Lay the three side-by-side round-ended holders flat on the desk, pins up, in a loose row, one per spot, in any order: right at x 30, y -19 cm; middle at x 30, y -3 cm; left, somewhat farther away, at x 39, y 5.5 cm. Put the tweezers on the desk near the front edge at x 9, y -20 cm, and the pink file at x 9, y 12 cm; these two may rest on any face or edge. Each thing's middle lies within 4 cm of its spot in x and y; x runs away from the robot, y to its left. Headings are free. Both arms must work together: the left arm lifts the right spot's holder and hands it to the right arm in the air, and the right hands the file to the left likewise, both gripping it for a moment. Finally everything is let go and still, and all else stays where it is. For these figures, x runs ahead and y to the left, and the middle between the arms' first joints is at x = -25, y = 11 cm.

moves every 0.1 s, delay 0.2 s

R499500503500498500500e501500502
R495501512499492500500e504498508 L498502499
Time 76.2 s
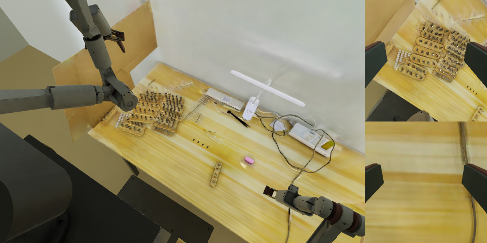C558 R591698287513596523586500449079e565685213 L434623406512596526598485512078e439629368

R490503523498484500500e507496516 L498502499
R485504532497477500500e510494523
R482504538496473500500e513491530
R480504542496469500500e515489534
R480504544495466499500e516486537
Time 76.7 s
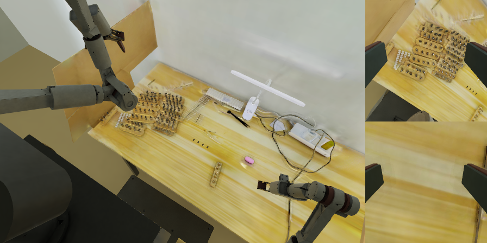C558 R586700297507597522597498475079e567683221 L434623406512596526598484512078e439629369

R481503542495465498500e516483538
R483503539494465497500e517481538
R487503535494466497500e517478537
R491501531494468497500e515477534
R495501526494472497500e514477532
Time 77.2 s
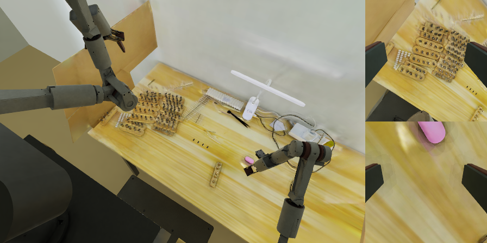C558 R576703319498599512591497541079e575675239 L434623406512596526598484512078e439629368

R499500521494477497500e512479527
R502500516495482497500e510481522
R503499511497487498500e508486515
R503499506498493499500e505491509
R501499502e502496504
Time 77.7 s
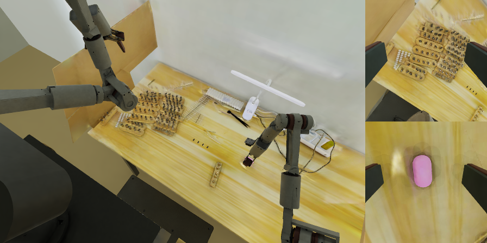C558 R574704331500600501563499578079e581665253 L434623406512596526598484512078e439629368

hold
hold
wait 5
R501501499500500500465
R501503497500500500465
R500503496500501500474
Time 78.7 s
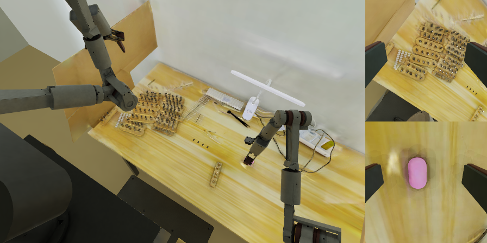C558 R574703332500600500559500581075e582663255 L434623406512596526598484512078e439629368

R500503497500501500492
R501503497
R501502497
R501502497
R501502498
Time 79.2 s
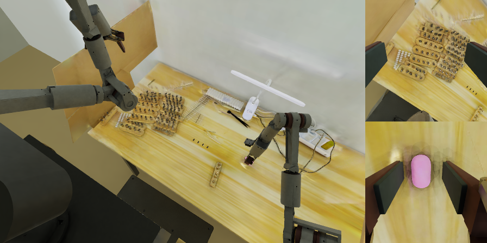C558 R574705330500600500560500580043e582664254 L434623406512596526598484512078e439629368

R500502498
hold
R500502500
R500503500
R500502500
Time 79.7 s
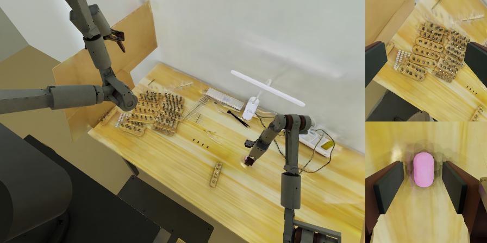C558 R574706329500600500560500580043e582665253 L434623406512596526598484512078e439629368

R501502500
R501502500
R500502500
R500503499
R500503499
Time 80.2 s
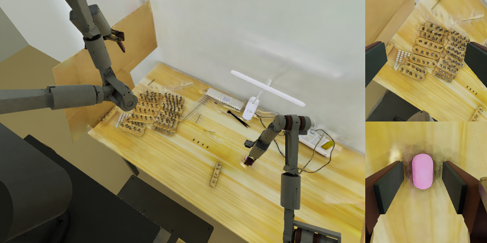C558 R574707330500600501560500580043e582665252 L434623406512596526598484512078e439629368

hold
hold
hold
hold
R500500500500500500460
R500500500500500500460
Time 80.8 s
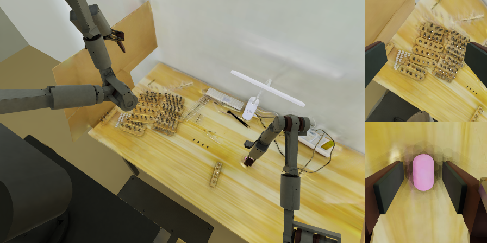C558 R574708329500600501560500580043e582665252 L434623406512596526598484512078e439629368

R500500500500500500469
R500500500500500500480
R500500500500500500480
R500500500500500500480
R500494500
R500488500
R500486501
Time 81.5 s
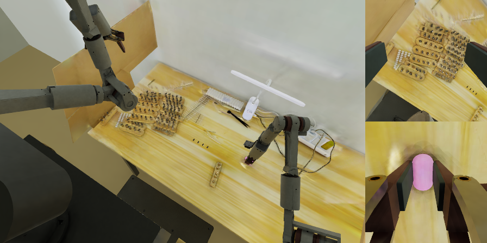C558 R574707329500600500560500580020e582665252 L434623406512596526598484512078e439629368

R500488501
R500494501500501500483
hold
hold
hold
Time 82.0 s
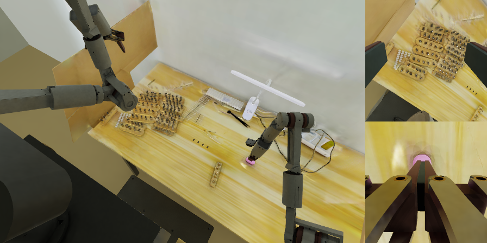C558 R574703329500600500560500580000e583664254 L434623406512596526598484512078e439629368

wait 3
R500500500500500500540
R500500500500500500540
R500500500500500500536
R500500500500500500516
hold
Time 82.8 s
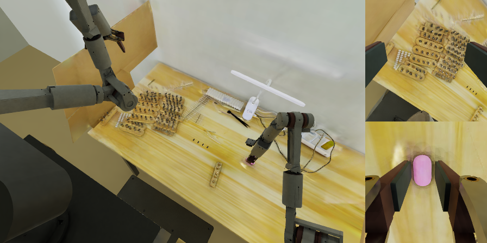C558 R574703329500600500560500580033e583664254 L434623406512596526598484512078e439629368

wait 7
R501502499
R502504499
R501505499
R500504498
R501504498500499500500
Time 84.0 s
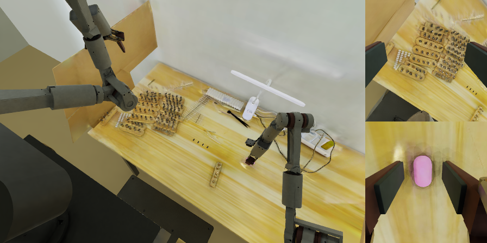C558 R574703329500600500560500580042e583664253 L434623406512596526598484512078e439629368

R502504499
R501503499
hold
R501501499
R501502500
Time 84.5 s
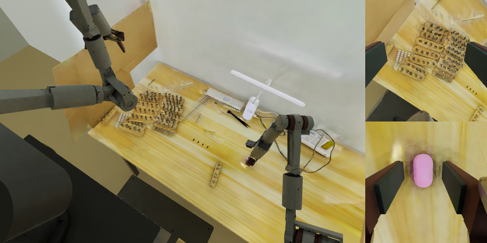C558 R575705329500600500560500580042e583665252 L434623406512596526598484512078e439629368

R500503500
R500503500
R500502500
R500502500
R500503500
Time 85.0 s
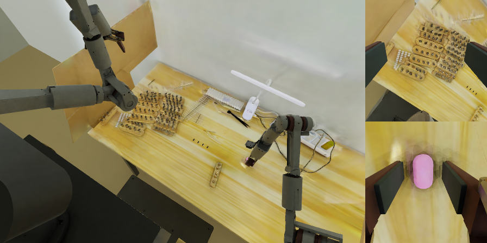C558 R575706329500600500560500580042e583665252 L434623406512596526598484512078e439629368

R500503500
R500502500
R500502499
R500502500
R500502500
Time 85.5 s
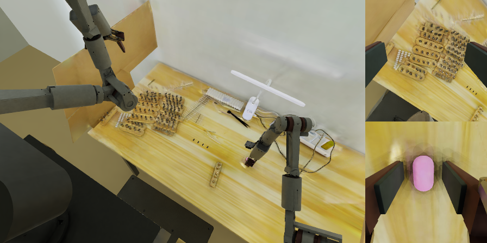C558 R575707329500600500560500580042e583665251 L434623406512596526598484512078e439629368

hold
hold
hold
hold
R500500500500499500460
R500500500500499500460
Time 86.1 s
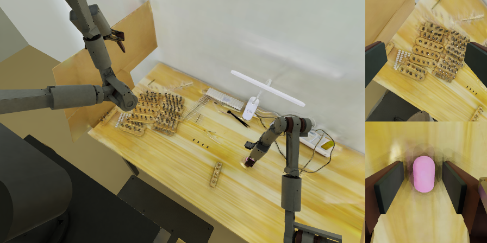C558 R574708329500600500560500580042e583666251 L434623406512596526598484512078e439629368

R500500500500500500470
R500500500500500500480
R500500500500500500480
R500500500500500500480
R500494500
R500488500
R500486501
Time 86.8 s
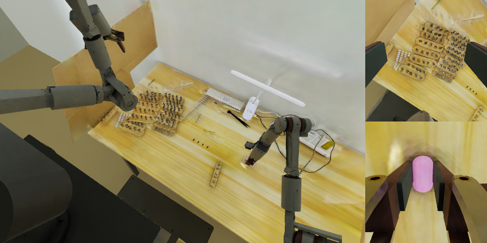C558 R575708328500600500559500581020e583665251 L434623406512596526598484512078e439629368

R500488501
R500494501
hold
hold
hold
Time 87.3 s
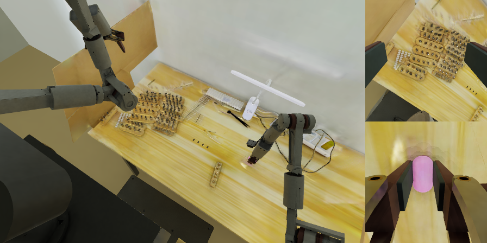C558 R575703328500600500560500580020e583664253 L434623406512596526598484512078e439629368

R497498501500502501490e497501502
R488491506502505503490e490503505
R476483512505510506490e481507508
R467477515507516509490e472510511
R462472515508520512490e464511512
R459468513507524516490e456511514
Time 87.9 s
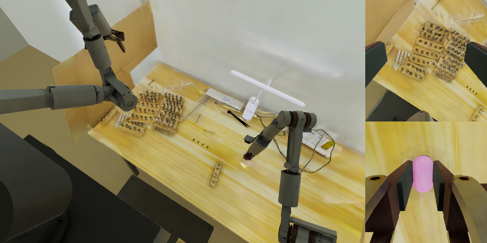C558 R568698332494600505569500572020e577665256 L434623406512596526598484512078e439629368

R459467509505528520490e451510514
R462468506503530523490e448508513
R467473500499531525490e446506511
R471479495496531527490e447504508
R475485491494530527490e449502505
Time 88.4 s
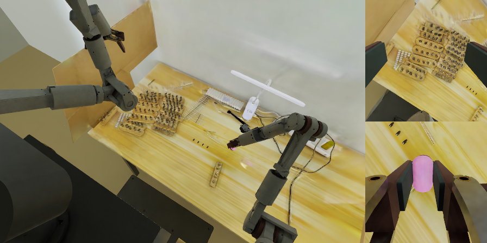C558 R548681337468592524593525528020e553670263 L434623406512596526598484512078e439629368

R478490489491528526490e452500504
R481495488490524524490e458498503
R484498488491520520490e466497501
R488499490493514515490e475497500
R493500494495507509490e486498501
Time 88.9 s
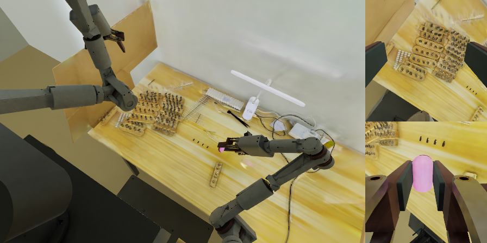C558 R537675331444575535571565474020e530671266 L434623406512596526598484512078e439629368

R497501498498503503490e495499500
hold
hold
hold
hold
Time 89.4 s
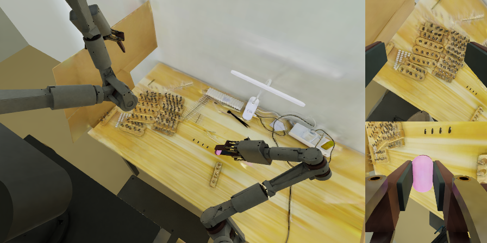C558 R534675329440571537561571463020e523670265 L434623406512596526598484512078e439629368

L503501503501503501500e500502499
L513506509504512503500e499509496
L526514516507523505500e498518491
L542522518509532507500e496527486
L560531514511541508500e494533482
L577539502511549506500e493538477
L592547483509553504500e492539473
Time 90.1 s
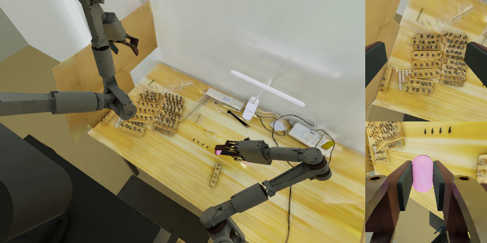C558 R534675329440571537561571463020e523670265 L450629413516593533595494470078e437638364

L600553459507555501500e490540469
L601556434504555496500e489539466
L593555411500553493500e488537465
L581549394498549490500e487533465
L567539387495544487500e487530465
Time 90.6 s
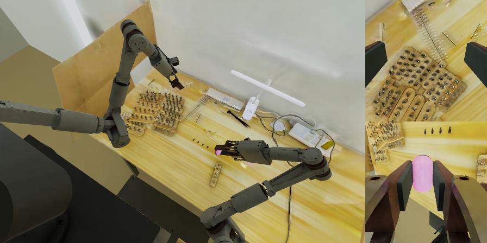C558 R534675329440571537561571463020e523670265 L502654392546587515522505403078e433658349

L549529390493537487500e488524468
L533517406493528488500e490519473
L520510428494519490500e492514479
L510504458496510494500e495508488
L502502485498504499500e499502496
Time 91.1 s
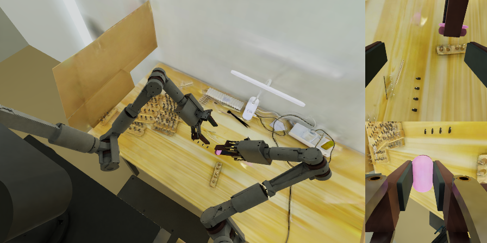C558 R534675329440571537561571463020e523670265 L531669337561573469454501411078e427671334

L500501497
hold
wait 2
L503505499e499502498
L508514495e497504494
L509516494e496504494
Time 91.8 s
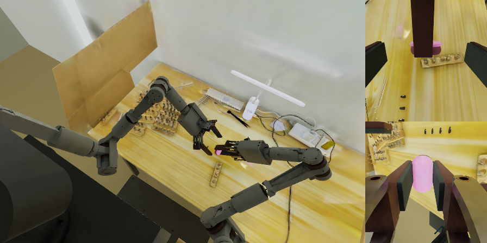C558 R534675329440571537561571463020e523670265 L533671329561570463448500415078e426672330

L503509496e498503497
L500502499
hold
hold
hold
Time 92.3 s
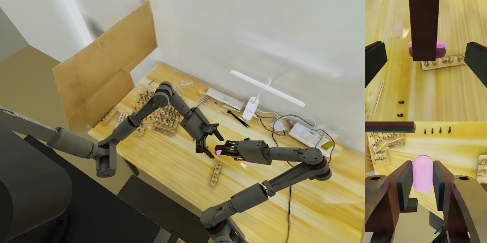C558 R534675329440571537561571463020e523670265 L536675328561570463448500414078e425673329

L500500500500500500460
L500500500500500500460
L500500500500500500460
L500500500500500500460
L500500500500500500463
L500500500500500500463
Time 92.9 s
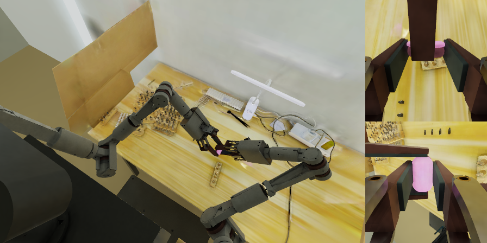C558 R535675329440571537561571463020e523670265 L536675328561570463448500415038e425673329

L500500500500500500463
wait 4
R500500500500500500514
R500500500500500500514
R500500500500500500512
hold
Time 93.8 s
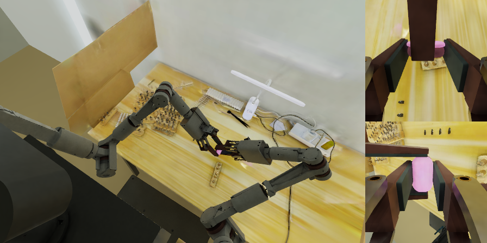C558 R535675329440571537561571463025e523670265 L536675328561570463448500415038e425673329

hold
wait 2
R504495498
R508491496
R509490496
R509490495e521504497
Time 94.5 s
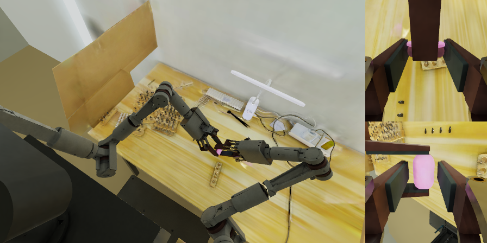C558 R535674328440571536561571463032e524670266 L536675328561570463448500415038e425673329

R509490495e524505495
R507497497
R503500500
hold
hold
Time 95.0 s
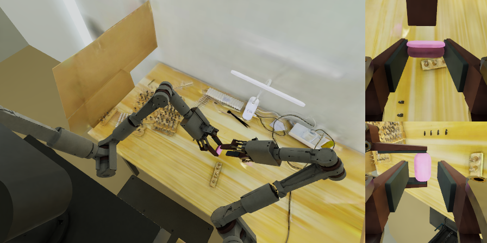C558 R539670326440571537560570463032e531671266 L536675328561570463448500415038e425673329

L493509496503502504490e499500501
L473531490511507514490e499499505
L448550488519512525490e499498510
L430555496524514531490e499497512
L426544508526513531490e500497512
L436527515523510526490e500497510
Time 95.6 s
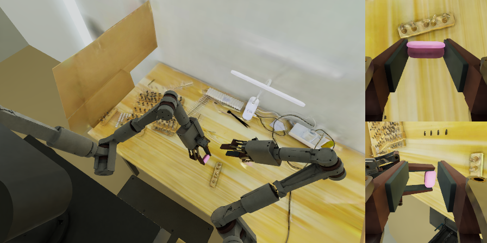C558 R539670326440571537560570463032e531671266 L523688324541586470439501420038e425673331

L460512513515506516490e500498506
L486503504506502506490e500499502
hold
hold
hold
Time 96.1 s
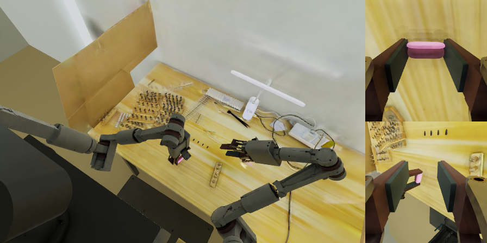C558 R539670326440571537560570463032e531671266 L496702329501600499428500431038e425672335

hold
R500500500495506504523 L500503500
R500500500489512507523 L500504500
R499500500489512507515 L499504500
R499499500491511506500e502502497 L500504500
R499499500492510505500e505504495 L500504500
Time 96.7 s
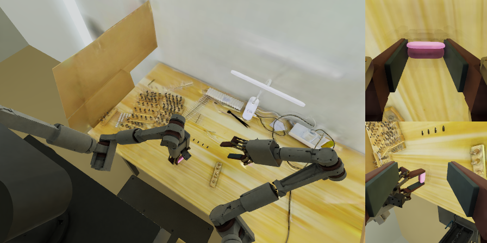C558 R539670326440571537551570449054e530670267 L496703329501600500428501431038e425672335

R501501500492509504500 L500504500
R500500500494507503500 L500503500
R499500500495506503500 L499502500
R500500500495507504500e506504496 L500502500e497500505
R500499500495506504500e508505494 L500502500e497500505
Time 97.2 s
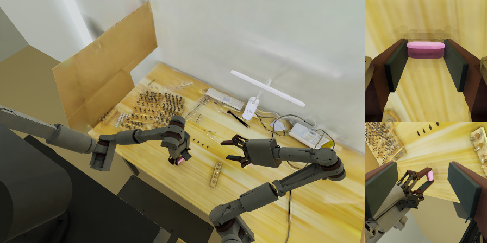C558 R539670326440571537534565432055e530670267 L496704329501600500428501431038e424672335

R501501499494506503500 L500502501
R500500500494507503500 L500503500
R500500500494506503500 L499503500
R500500500495506503500e506503496 L500502500
R500500501495507503500e507505494 L500502500
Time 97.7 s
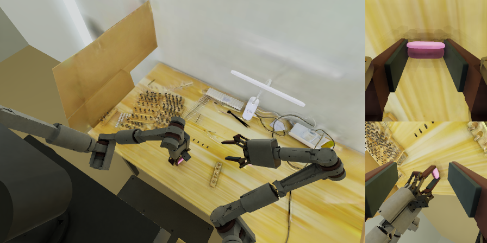C558 R539670326440571537521558421055e531670266 L496706329501600500428501431038e423672336

R501501499494506503500 L500503500
R500500500494506504500 L500503500
R499500500495506504500 L500502500
R499500500498503501500e504503496
Re506504495
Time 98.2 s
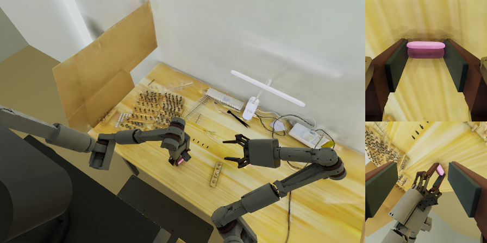C558 R539670326439571537507550414055e532671266 L497707329501600500428501431038e423673336

hold
hold
hold
L500500500500500500514
L500500500500500500513
L500500500500500500511
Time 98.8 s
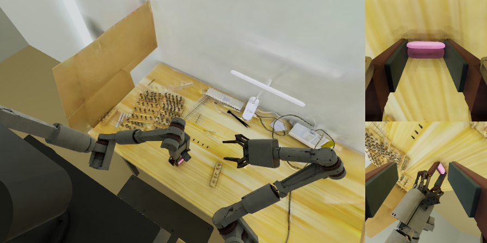C558 R539670326440571537505549413055e533671265 L497707329501600500428501431038e423673336

hold
hold
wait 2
L500494500
L500488500
L500486500
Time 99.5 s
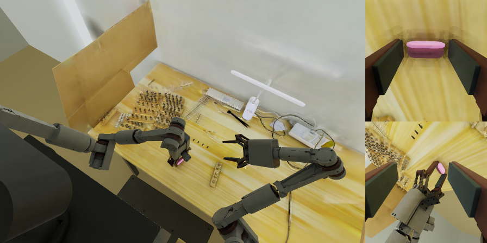C558 R539670326440571537505549413055e533671265 L496707329501600500428500431049e423672336

L501486500
L501486499
L501487500
L501493500
L500498500
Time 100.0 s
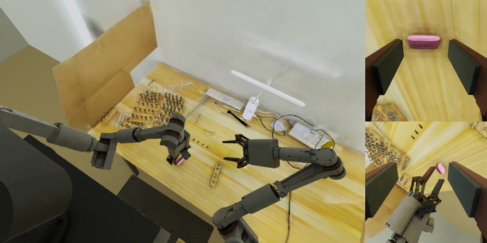C558 R539670326440571537505549413055e533671265 L496701329500600500428500431049e426671336

hold
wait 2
L500500503499499499500e499501501
L499499514498497499500e496501503
L497498528497495499500e494501505
L494497540497492497500e491502507
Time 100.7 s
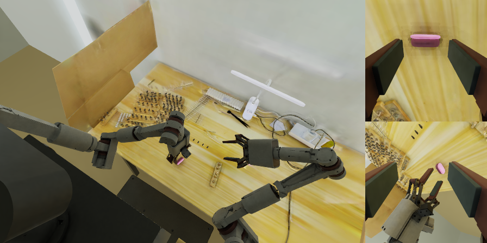C558 R539670326440571537505549413055e533671265 L496699330501600499429500430049e426670337

L489496551496489496500e488503508
L483496560495487496500e487503510
L477497566496486496500e486503511
L470497568497485495500e485503510
L463497568497484494500e484503509
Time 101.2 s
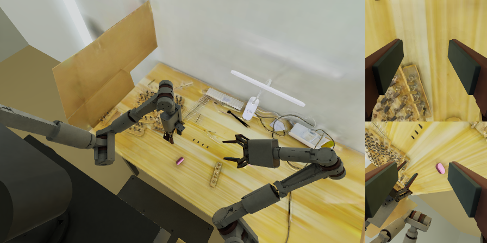C558 R539670326440571537505549413055e533671265 L490697356508599492442498419049e421672341

L457498565497485494500e485502509
L454498560498485495500e486502508
L454498553499485495500e487501507
L456499543500487496500e489501505
L461500534500490497500e491501504
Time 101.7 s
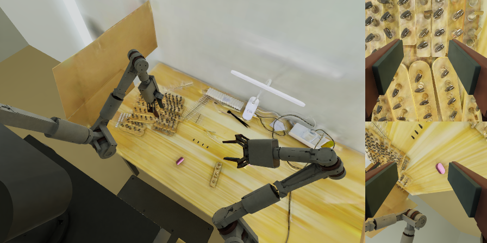C558 R539670326440571537505549413055e533671265 L469696391521597491466499406049e413673345

L471500524500493497500e493500504
L482500513500495498500e496501502
L493500504e499500501
hold
hold
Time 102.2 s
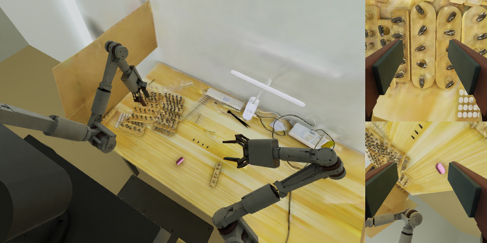C558 R539670326440571537505549413055e533671265 L454696405526596495481500402049e409674347

hold
hold
L501503502500500500479
L501506503500500500479
L500506502500500500487
L500505501
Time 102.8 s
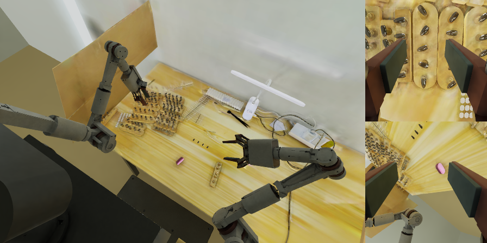C558 R539670326440571537505549413055e533671265 L454696406527596496481501402035e408674347

L500504501e489502505
L500504501e488502505
L498505501
L499505499
L500504499
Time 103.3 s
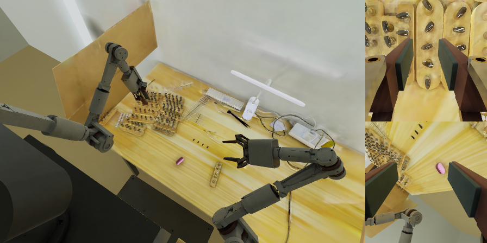C558 R539670326440571537505549413055e533671265 L454699407527596496481501402028e405675348

L500503500
L500503500e492501503
L500503500e491501504
L499503500
L500503500
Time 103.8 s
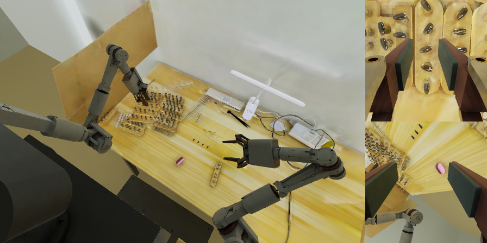C558 R539670326440571537505549413055e533671265 L454700407527596496481501402028e403675348

L500503500
L500503500
L499502500
L499502500
L500503500
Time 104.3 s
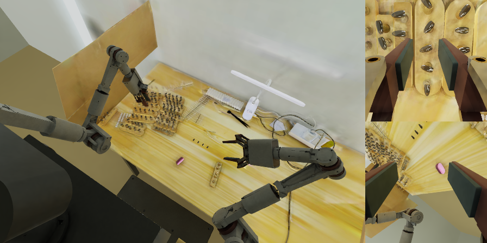C558 R539670326440571537505549413055e533671265 L454702407527596496481501402028e402676348

L500503500
L500502500e494501503
L500502500e494501503
L499502500
hold
